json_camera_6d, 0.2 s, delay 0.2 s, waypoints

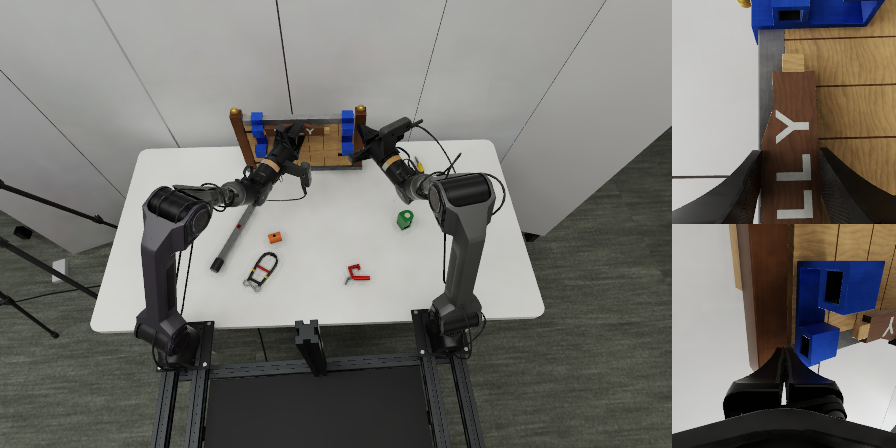R 70 -257 959, -51 -76 40, -86 45 -24, 0. L -98 -249 962, 48 -78 41, 0 46 89, 38. Camera 936, 0 -47 -88
{"right": {"position": [0.070, -0.257, 0.959], "rotation": [0.003, 0.466, 0.885, -0.859, 0.455, -0.236], "gripper": 0.000}, "left": {"position": [-0.098, -0.249, 0.962], "rotation": [0.879, 0.424, -0.220, -0.002, 0.464, 0.886], "gripper": 0.038}}

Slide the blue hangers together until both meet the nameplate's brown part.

{"right": {"position": [0.071, -0.258, 0.959], "rotation": [-0.002, 0.463, 0.886, -0.863, 0.447, -0.235], "gripper": 0.000}, "left": {"position": [-0.110, -0.249, 0.962], "rotation": [0.876, 0.431, -0.218, -0.005, 0.461, 0.887], "gripper": 0.000}}
